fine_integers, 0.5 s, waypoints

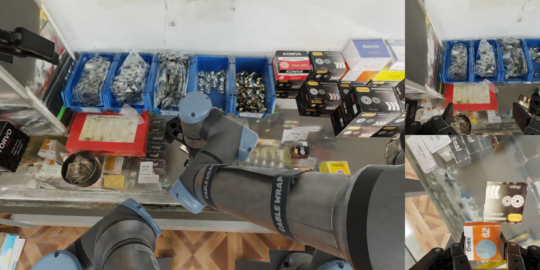R 352 18 13, -1 -1 -100, 90 -44 0, 48. L 376 321 432, 48 -3 -87, -4 -100 1, 88. Camera 58 -10 734, 48 2 -88, 3 -100 -1
35184,1807,1325,26575,16666,-153,4818,37617,32132,43225,30216,-527,7816,8758

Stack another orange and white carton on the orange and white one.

35202,1765,4425,26623,16698,7,747,37617,32132,43228,30216,-527,7817,8760
